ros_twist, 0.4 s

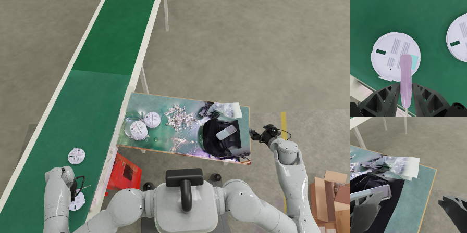R 389 -442 219, 80 15 -58, 16 -99 -3, 79. L 131 580 91, -6 15 -99, 93 37 -1, 14. Camera -105 27 1299, 49 -1 -87, -5 -100 -2

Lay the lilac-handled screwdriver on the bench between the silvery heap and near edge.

right_twist: {linear: {x: 0.000, y: 0.000, z: 0.000}, angular: {x: 0.00, y: 0.00, z: 0.00}}
right_gripper: {position: 0.079}
left_twist: {linear: {x: 0.119, y: -0.086, z: 0.013}, angular: {x: -0.02, y: -0.01, z: -0.14}}
left_gripper: {position: 0.000}
